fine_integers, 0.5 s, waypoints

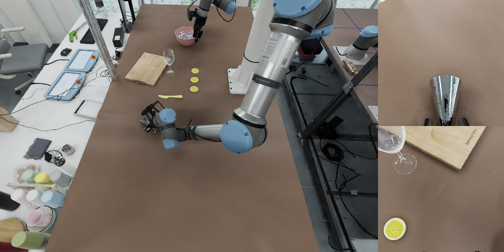R 382 -244 191, 25 6 -97, 24 -97 0, 60. L 641 439 25, 48 -34 -81, -58 -81 0, 42. Camera 373 1104 1015, 2 -56 -83, -100 -4 0
38231,-24382,19056,-30591,-3781,-4023,5988,64090,43879,2481,26824,-8635,8755,4211

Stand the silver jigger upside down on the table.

38244,-24385,19068,-30597,-3769,-4028,6022,64058,43907,2505,26843,-8628,8696,206
